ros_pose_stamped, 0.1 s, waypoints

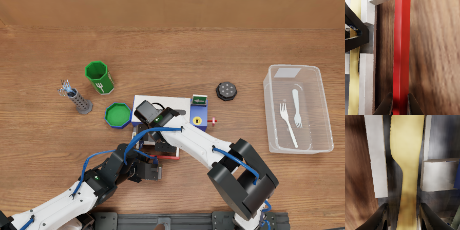R 272 -8 42, 13 -3 -99, 99 -7 13, 30. L 212 63 33, 47 -45 -76, -84 6 -55, 14. Camera 53 -32 861, 35 1 -94, -1 -100 -1
right_pose: {position: {x: 0.2716, y: -0.0076, z: 0.0416}, orientation: {x: 0.729, y: 0.681, z: 0.037, w: 0.056}}
right_gripper: {position: 0.0296}
left_pose: {position: {x: 0.2123, y: 0.0627, z: 0.0329}, orientation: {x: -0.593, y: 0.727, z: -0.342, w: 0.041}}
left_gripper: {position: 0.0137}

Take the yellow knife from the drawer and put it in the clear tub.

right_pose: {position: {x: 0.2742, y: -0.0072, z: 0.0397}, orientation: {x: 0.730, y: 0.679, z: 0.046, w: 0.052}}
right_gripper: {position: 0.0235}
left_pose: {position: {x: 0.2103, y: 0.0627, z: 0.0329}, orientation: {x: -0.596, y: 0.727, z: -0.341, w: 0.033}}
left_gripper: {position: 0.0077}
